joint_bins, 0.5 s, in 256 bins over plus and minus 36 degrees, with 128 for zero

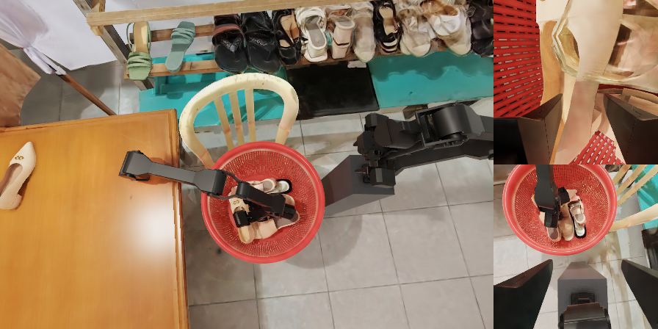R joints 5 41 62 -87 3 6, -3 -276 203, 1 41 -91, 100 -3 0, 71. L joints -13 178 127 -61 21 -117, -147 27 -248, -27 43 -86, 25 -83 -49, 42. Camera -229 16 921, 27 2 -96, 1 -100 -1

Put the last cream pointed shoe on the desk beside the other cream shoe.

128 128 128 128 128 128 210 126 127 118 137 129 127 72
